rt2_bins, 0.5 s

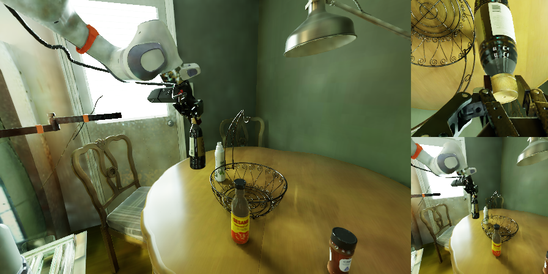R 548 177 351, 44 14 -89, -33 94 -1, 33. Camera 230 -401 469, 51 82 -27, 84 -54 -5

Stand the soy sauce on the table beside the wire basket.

0 115 164 85 129 128 144 254
